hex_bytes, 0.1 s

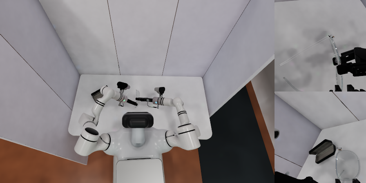R -2 1180 573, -84 45 32, 55 73 42, 28. L -26 1183 528, 52 85 11, 77 -41 -49, 19. Camera 1336, -1 88 48, 100 1 0

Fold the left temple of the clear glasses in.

800800800800800800FFF7AC7C37F37A08EA7BAFFF
